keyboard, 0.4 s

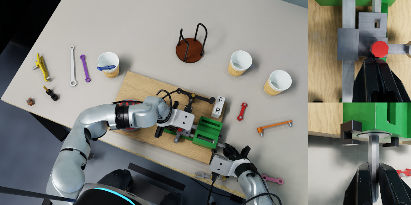R 227 903 165, -25 63 74, 24 -70 67, 9. L 68 895 226, 41 90 -13, -32 1 -95, 0. Camera 944, 0 94 33, 100 0 0

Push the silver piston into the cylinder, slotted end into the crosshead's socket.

R> a2 r1 z15 L> a9 r13 w5
